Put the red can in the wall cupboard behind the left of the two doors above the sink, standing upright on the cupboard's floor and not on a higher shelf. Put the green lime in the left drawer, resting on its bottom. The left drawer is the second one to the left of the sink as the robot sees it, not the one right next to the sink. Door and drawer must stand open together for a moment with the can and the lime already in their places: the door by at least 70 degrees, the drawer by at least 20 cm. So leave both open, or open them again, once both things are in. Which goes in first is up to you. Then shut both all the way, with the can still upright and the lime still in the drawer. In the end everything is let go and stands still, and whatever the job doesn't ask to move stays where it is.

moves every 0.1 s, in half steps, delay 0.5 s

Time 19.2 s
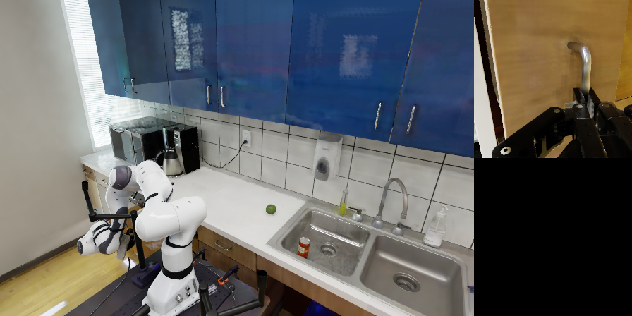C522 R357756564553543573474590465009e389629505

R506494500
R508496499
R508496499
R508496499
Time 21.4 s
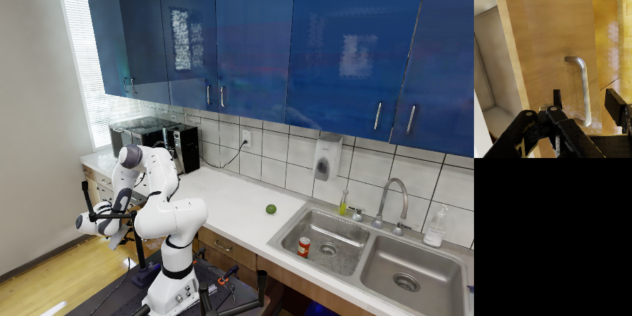C522 R362740554543576549438564454059e411601507

R677430511488526526500
R676442514494524517500
R677450517499522513500
R678460519502520506500
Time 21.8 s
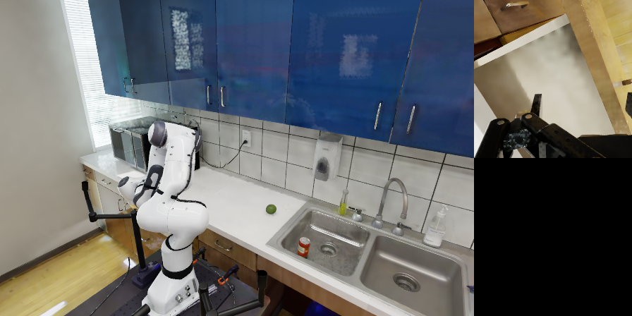C522 R391726558522595523413530461087e441579501

R681468522503520501500
R684474523506520498500
R682478524507520495500
R684478523509518495500
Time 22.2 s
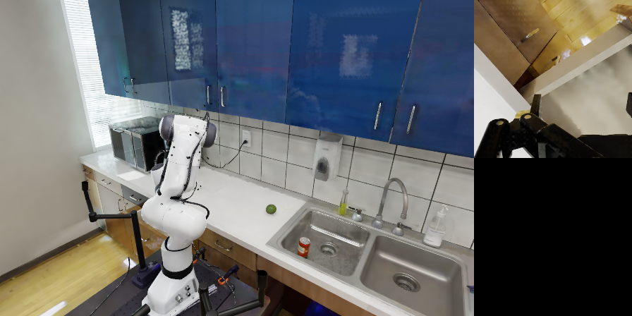C522 R419718561512598514404515476087e455570489

R684478523511518496500
R685474527511518496500
R686474531514518497500
R687472533514518497500
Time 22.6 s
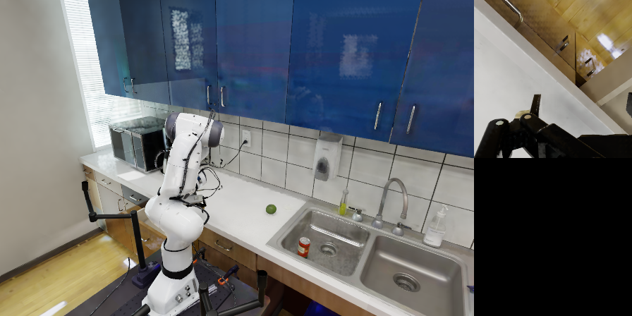C522 R447716563512598514401514492087e462567482

R686472531513518500500
R686474531513518501500
R686478531514518503500
R686482531515518505500
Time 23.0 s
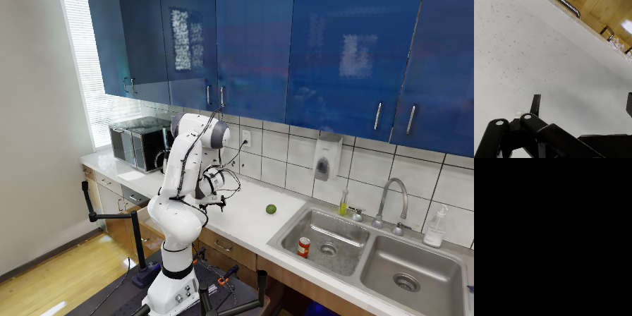C522 R475714565515597518401514507087e468567478

R686484531515518507500
R680486531515516507500
R674486531516516509500
R640490533514510508500
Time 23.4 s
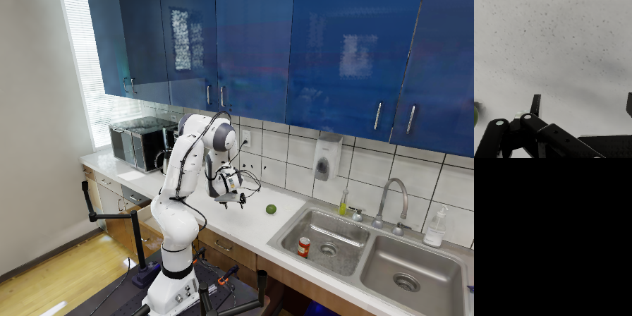C522 R504708567518596523404513523087e474568475

R612492531511506507500
R566500529506500504500
R531504525503496503500
R510506520499492503500
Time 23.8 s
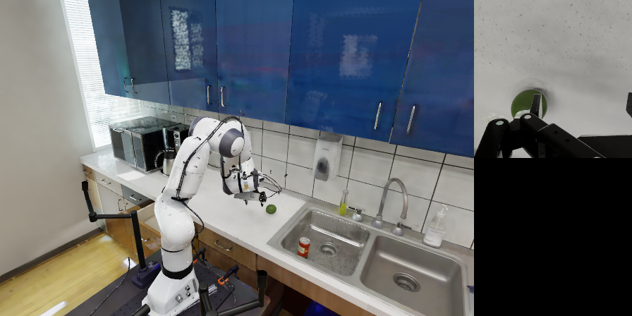C522 R532704568520594528408508538087e483571471

R502506516498492501500
R505504513498492501500
R508506510498492501500
R508506510498492501500
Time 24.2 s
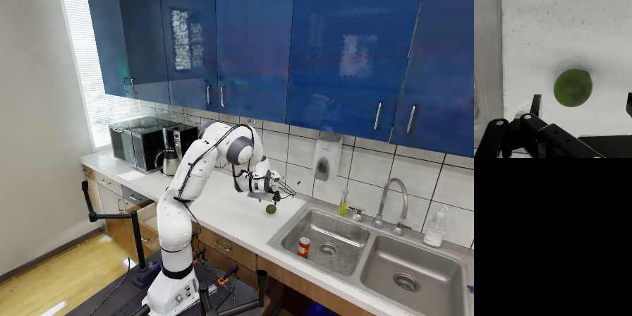C522 R545702570520592533410504544087e490575469

R508506510498492501500
R508506510498492501500
R508504510498492501500
R509506507496494501500
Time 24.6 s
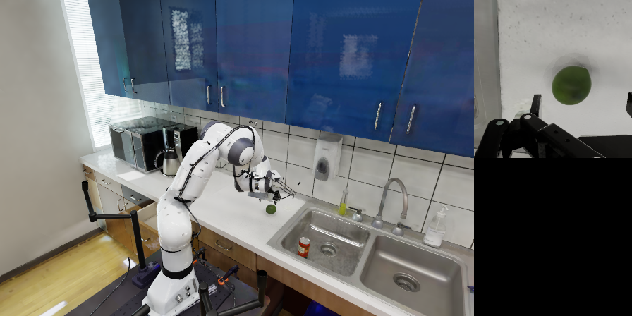C522 R544702571519592533410503544087e491576469

R508506504
R504504500
hold
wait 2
R513532517
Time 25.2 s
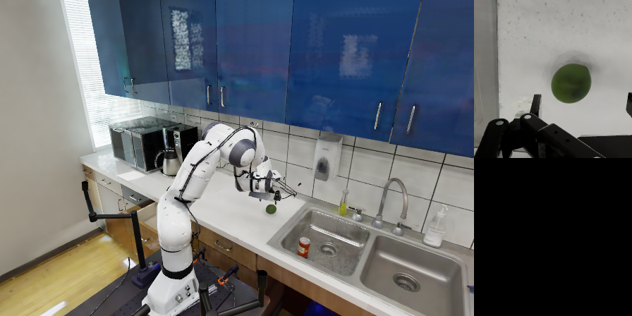C522 R545702572518592534409502541087e492577469

R524562536
R530594551
R532616558
R528608553
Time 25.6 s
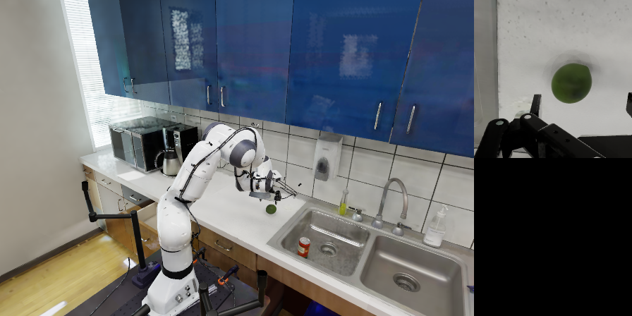C522 R545703572518593533409502541087e493578470

R528590547
R523556534504500494500
R519526523504500492500
R514508514504502492460
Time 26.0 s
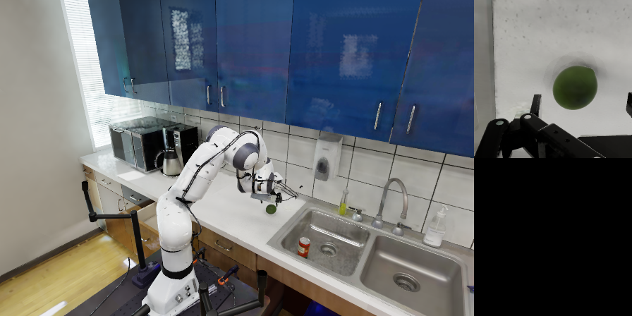C522 R548711576516593532409502541087e496584474

R510498509502502493460
R505498507502502493460
R502500506500502496460
R501500504500502496460
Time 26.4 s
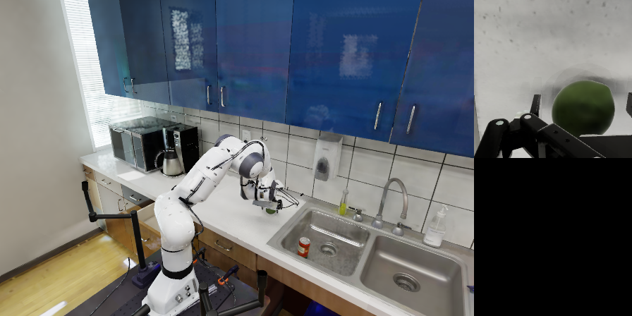C522 R550723580515594532408501540087e501593480

R501502502500502496460
R501502502500502496460
R501502502500502496460
hold
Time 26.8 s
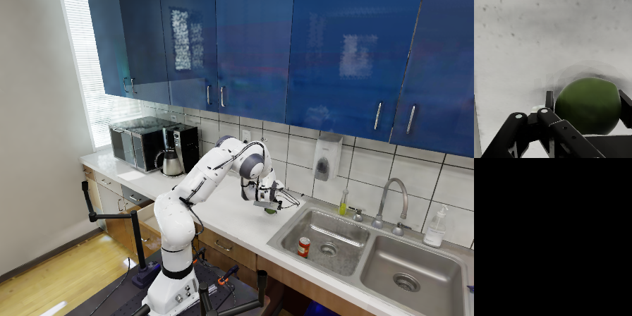C522 R551723581516593532408501540056e501594481

hold
hold
hold
hold
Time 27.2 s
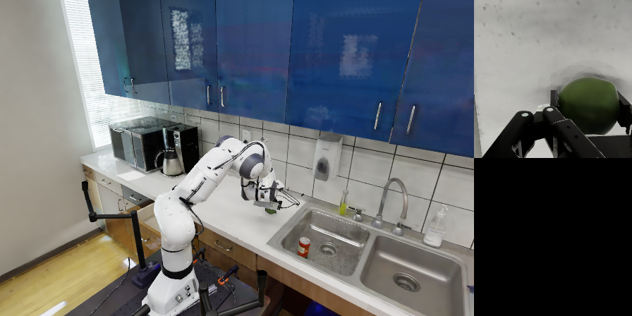C522 R551723581516593532408501540056e501594481

hold
hold
hold
hold
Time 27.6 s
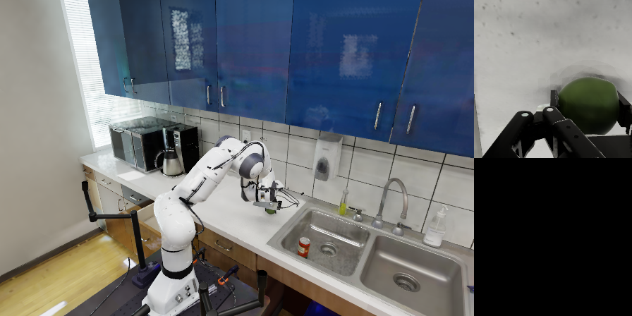C522 R551723582517593532408503540056e501594482

R489468498
R477438496
R433416491497500503490
R389402482493500505490
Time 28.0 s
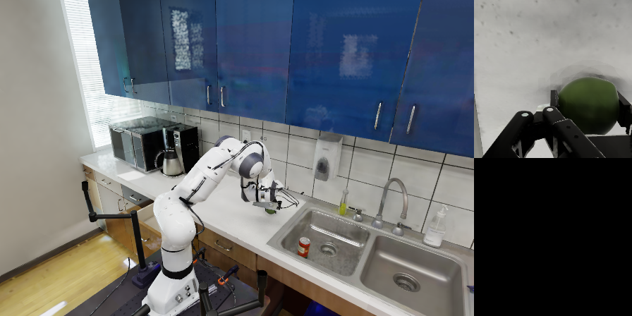C522 R551723582518593533409503541056e500593482

R341414469490500508490
R314430458486502507490
R300454451484502508490
R295470448484502508490
R300482449484502508490
R304488449486502507490
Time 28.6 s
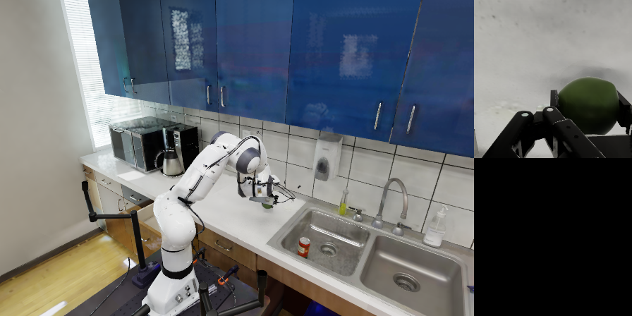C522 R541713585517592534408502539056e494586481

R310492453485502506490
R313492456485504506490
R315492462486504503490
R317494468486502503490
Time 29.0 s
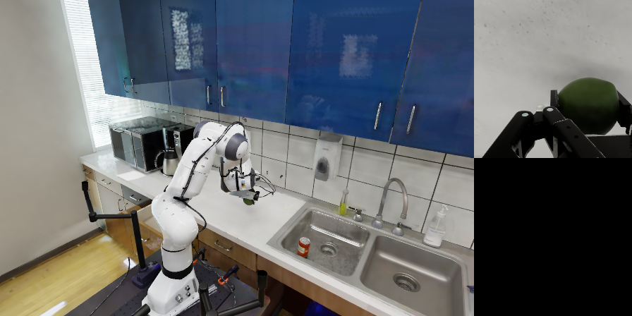C522 R510709583513595530408500538056e481575481

R317496472488502502490
R319498478488502502490
R320500482487502500490
R322502487487500500490
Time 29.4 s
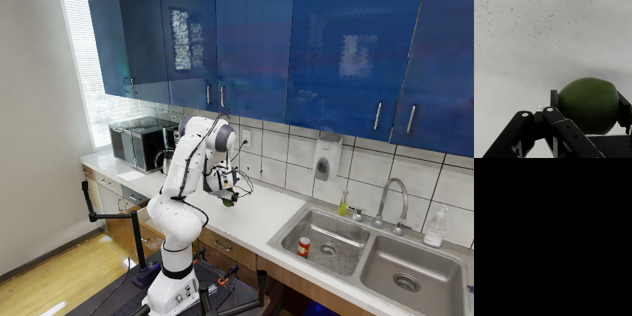C522 R480710580509597525408499538056e469570483

R323504495487500500490
R323506506487500500490
R324528514488500502490
R323552519488502502490
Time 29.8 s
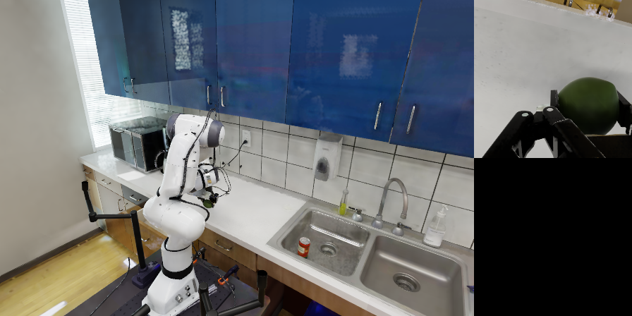C522 R451711578506598520408498538056e459568485

R341594519488502502490
R361626522488500502490
R393660523490500502490
R417684522492500501490
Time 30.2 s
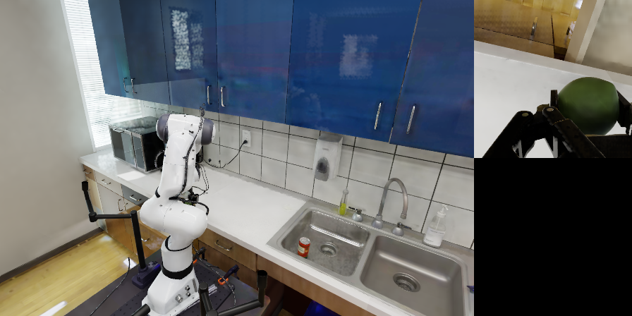C522 R423712578506598517407500537056e450570490

R443692523494500502490
R455692523
R470658522
R478624521
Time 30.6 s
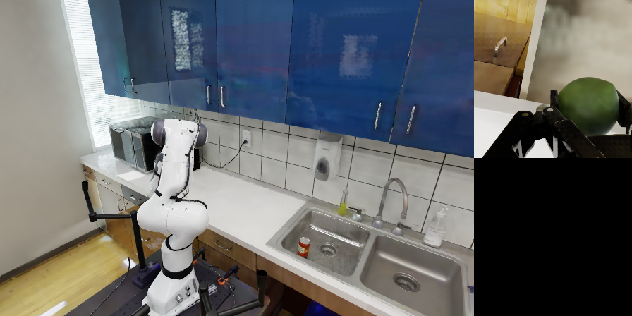C522 R400725578505599513407500538056e441580501

R482588520
R485562518
R488536513
R489520511
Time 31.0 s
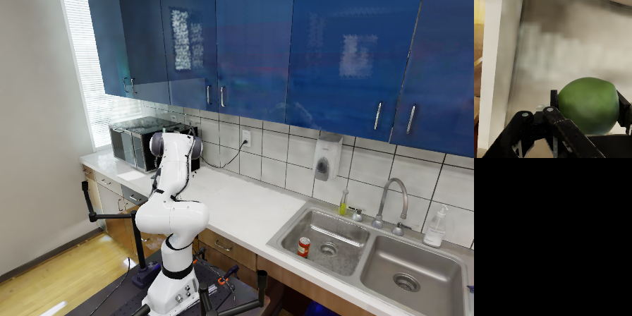C522 R394751579505599510407501538056e434597514

R489510506
R491506503
R492508501
R493508498
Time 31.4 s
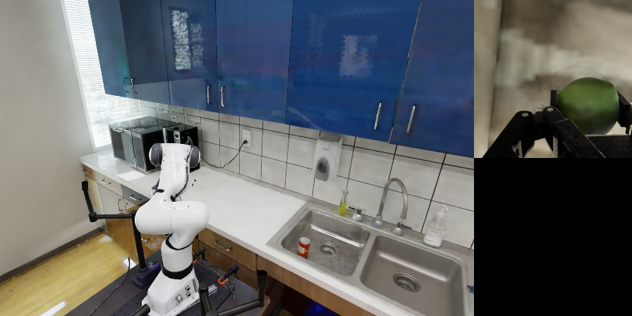C522 R393763580505599510407501538056e431608519

R493508498
R493508498
R493508498
R493508498
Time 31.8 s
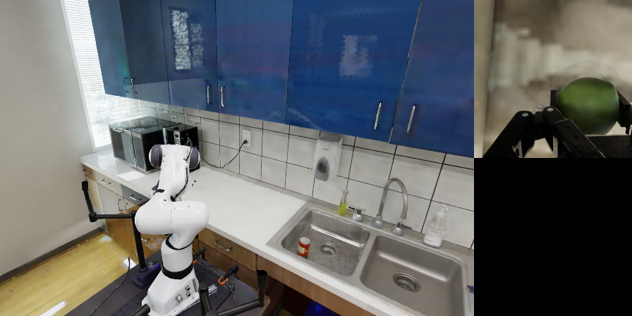C522 R392763581505599511407501538056e430609519

R493508498
R493506498
R493506498
R493504498
R493504498
R493504498
R493504498
R493504498
R495504498
R495504498
R497504497
R497504497
R497504497498500501519
R497504497498500501519
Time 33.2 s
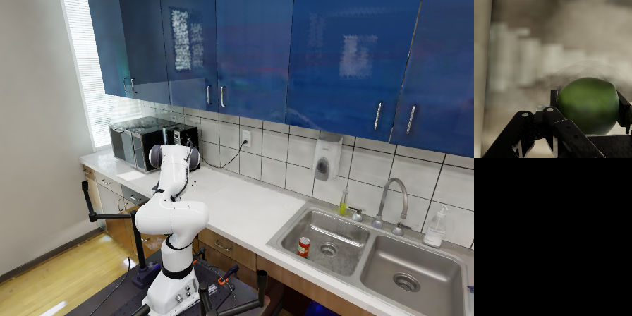C522 R392763581505599511407500538056e430609519

R497504497498500501519
R501502497498500501512
R504498500
R507494502
R507492502
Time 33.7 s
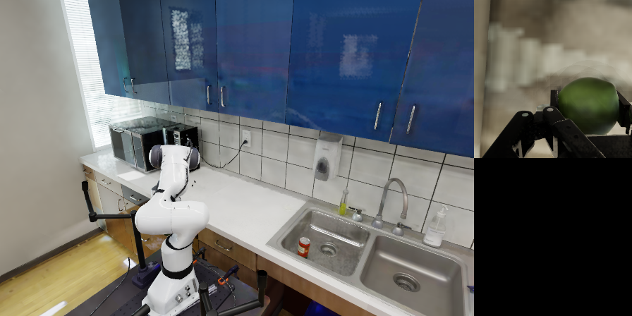C522 R391764581504599511407500538063e430610520

R507492502
R508492499
R508492499
R508492499
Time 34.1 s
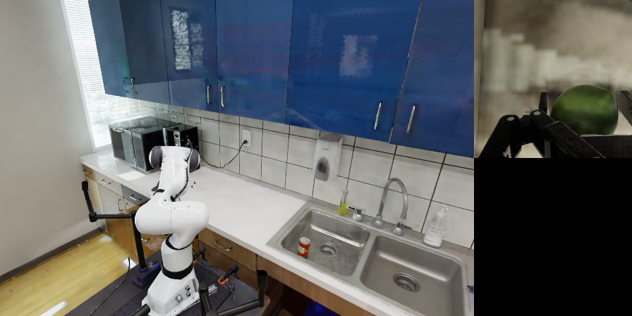C522 R390765581504599510407500538075e430611520

R508492499
R508492499
R508492499
R507470495
R505446492
R515404484
R530370472498500494500
R559340459495500491500
R585324447494502489500
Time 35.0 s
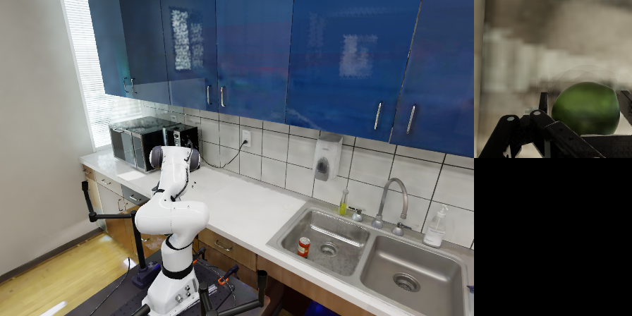C522 R391765582504599510408499538075e431610520

R609322438494504489500
R628328431493504488500
R641342426493504488500
R647352424493504488500
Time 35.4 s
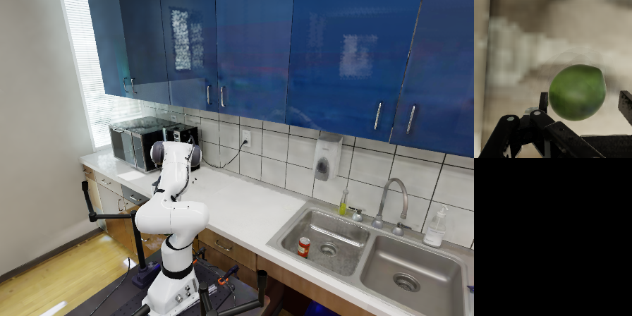C522 R392752583503599512408498539075e435600515

R649362425493506488500
R652370426493506488500
R653376428495506487469
R654380432495506487469
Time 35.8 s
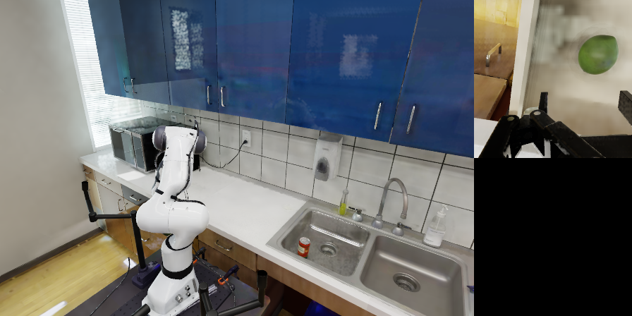C522 R408728579507599510409502541075e442581503

R655384434495506487473
R653388436496506489482
R654390438496506489492
R655392440498506490500
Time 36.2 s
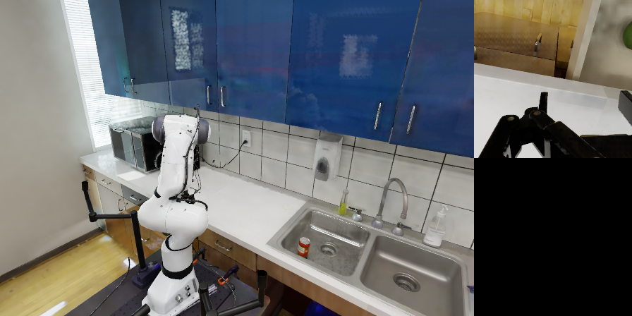C522 R431710573512599508411507545071e447567486

R653392441498506490500
R649392440499506492500
R645392442501506491500
R641390443503504490500
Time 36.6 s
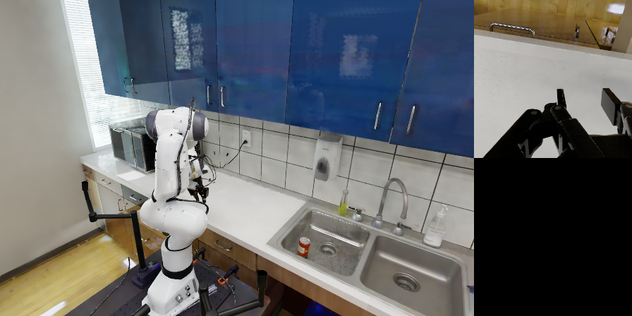C522 R455694566518598505414513548043e446560470

R638390442504504492500
R636388441505504492500
R635386443506504493500
R634384446508504493500
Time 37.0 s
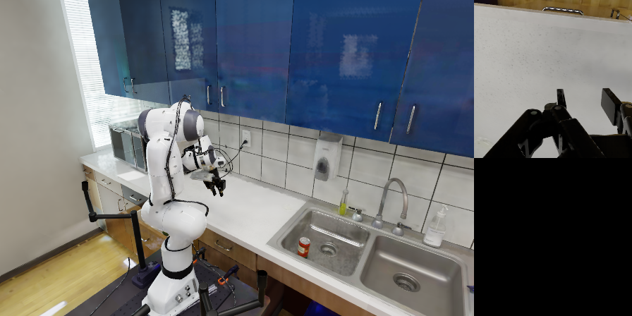C522 R480680560524597504417518552043e444556458

R632382447511504494500
R630380447512502493500
R628378448514502493500
R625376447517502494500
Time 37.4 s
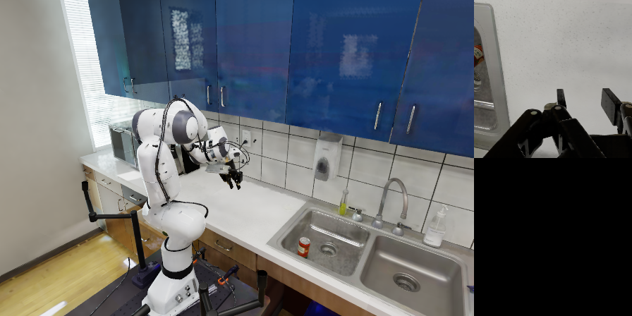C522 R503664552530595506420522555043e442555448

R621374446519500493500
R621374446521500492500
R618372445522498492500
R617372448527498492500
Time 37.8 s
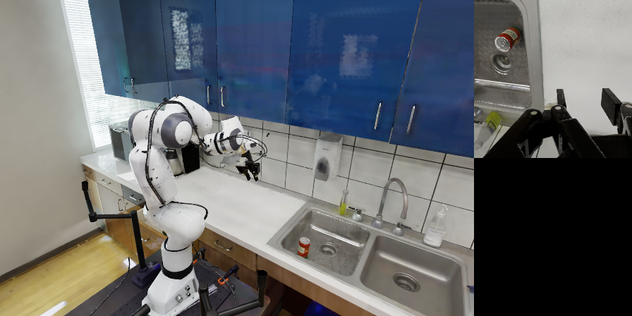C522 R526648544535593512422522559043e440555441

R619370447528498490500
R621370446528500490500
R620370445527502488500
R620370445526502488500
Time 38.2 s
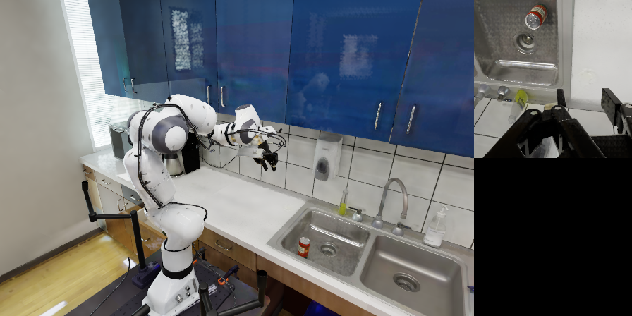C522 R545629534540589519425520563043e439555436

R623372446526504488500
R627374446526504488500
R632376449523506487500
R635376450521506488500
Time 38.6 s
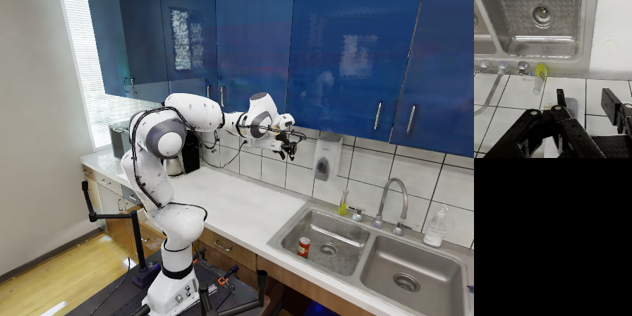C522 R564610524545584531427515567043e440556432

R636376454521508488500
R636376454519510489500
R636376452517510487500
R633376450517510487500
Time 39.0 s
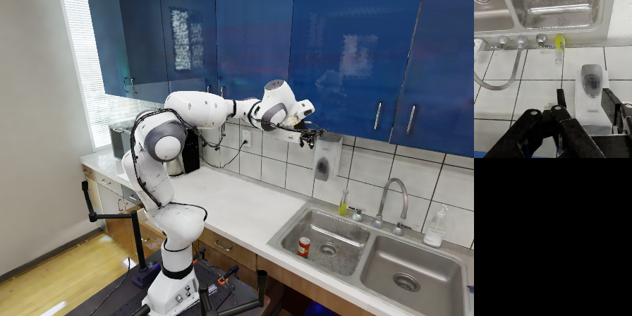C522 R581591511552576539431510572043e443556432

R631378451515512488500
R627380453513512489500
R610400468507510491500
R593420480503508490500
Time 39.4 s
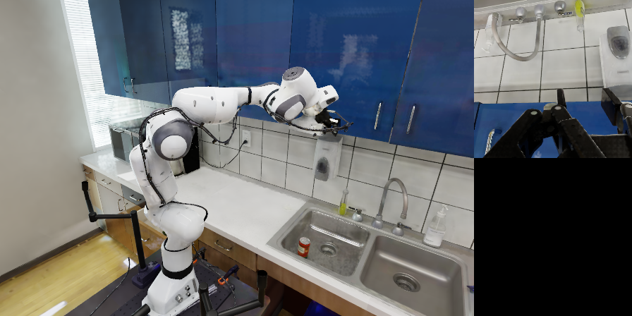C522 R599573500560567544437504578043e451556436

R564452500498504494500
R541474513
R521486518495498498500
R513490517
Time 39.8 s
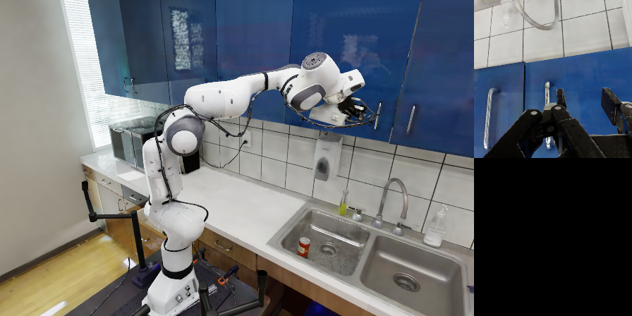C522 R616556488566559547444498583043e460557444

R506492515
R504494511
R502494512
R502496512
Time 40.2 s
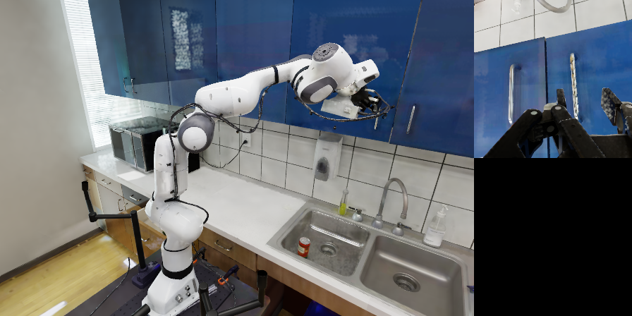C522 R623551487569557544446499584043e467559450

R503496514
R503496514
R526512524
R548528538
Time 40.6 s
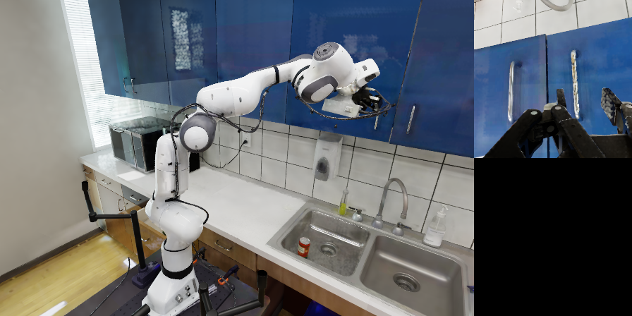C522 R623551487569557544447500585043e469560452

R566542546
R579550552496496500500
R572544550495496498500
R562532545495496498500
R539514535497496497460
R522498526497494497460
R510490520499494496460
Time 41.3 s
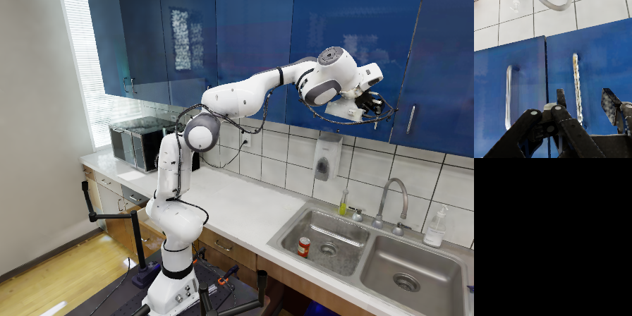C522 R629556490569557545446498584043e473562455

R504488518499494496470
R502492516499494498479
R507492508499496496489
R508492504499498496492
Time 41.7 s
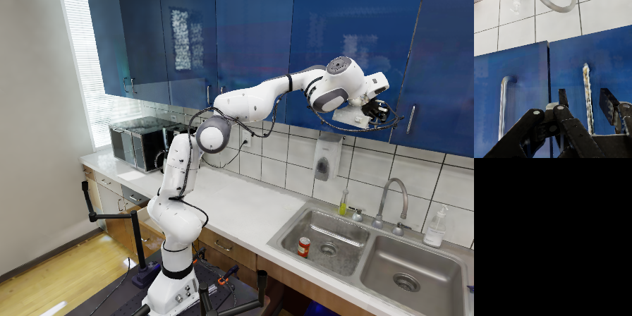C522 R636562494569558544447499585030e480566459

R508492504499498496492
R508492505499498496492
R508492505
R508492505
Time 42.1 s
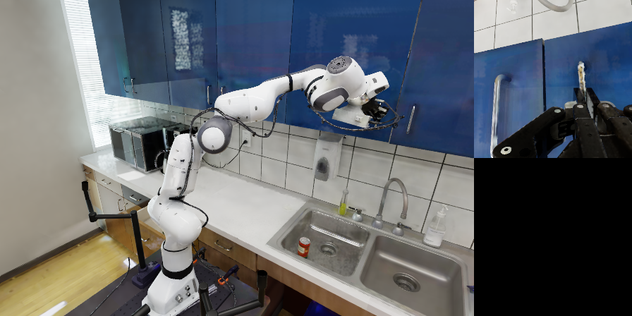C522 R636561495568558545446499584008e481566460

R508492504
R508492504
R508492504
R508492505
R508492504
R508492504
R508492504
R508492504
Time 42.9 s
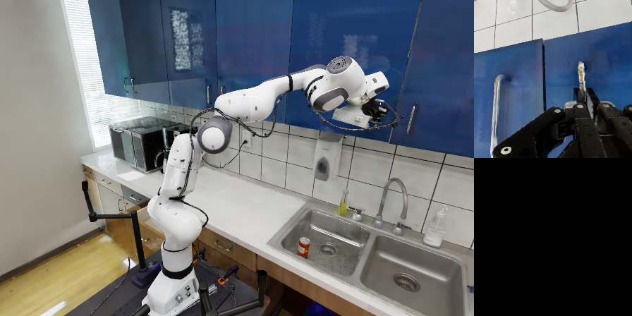C522 R636561495568558545446499584008e481566460

R508492504
R508492504
R508492504
R508492504
R490492485499504496492
R472492464499508496492
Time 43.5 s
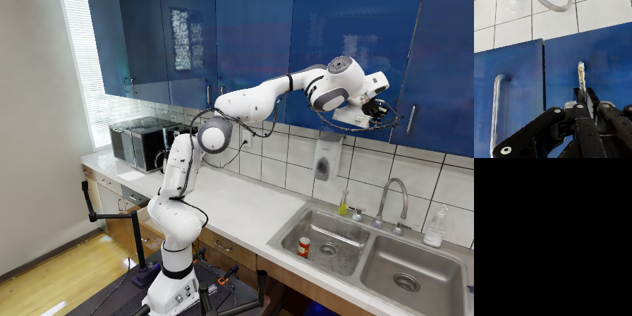C522 R636561495568558545445499584008e481566460

R434492431499518496492
R399492401499526498492
R373494387502528499492
R359492386506526498492
R343492388507524495492
R330492393509524495492
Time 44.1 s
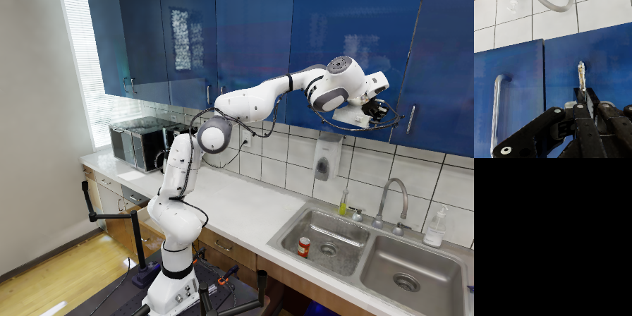C522 R635561494569558543447500585008e477564457

R316492402508524493492
R307492412507526491492
R301492425505526490492
R297492437505526490492
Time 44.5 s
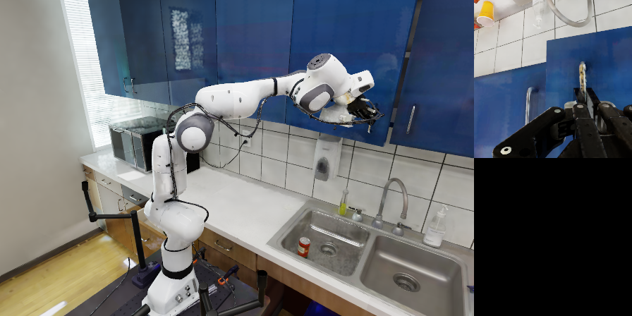C522 R620561480573561529461502592008e460558444

R295492453503526490492
R291492465502526493492
R288494481502526493492
R287494494501526491492
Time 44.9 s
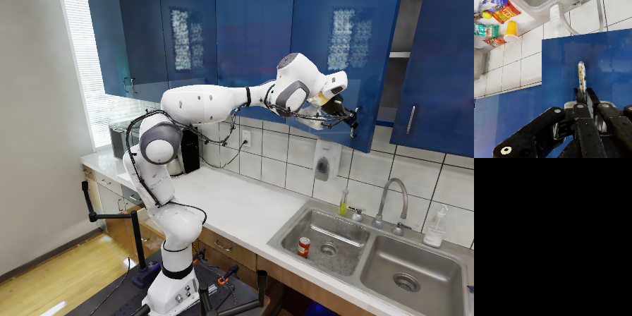C522 R596561467577561520475501597008e437557428

R288494510501526491492
R291494522500526489492
R296494537500526489492
R303494550500524489492
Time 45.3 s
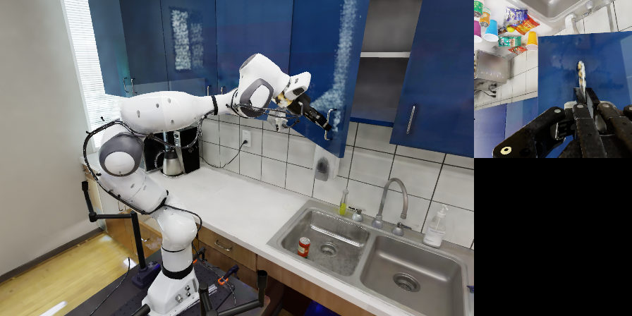C522 R570561461579561509488500599008e413564423

R312494563500524489492
R320494573502522489492
R331494584502522489492
R338494592503522490492
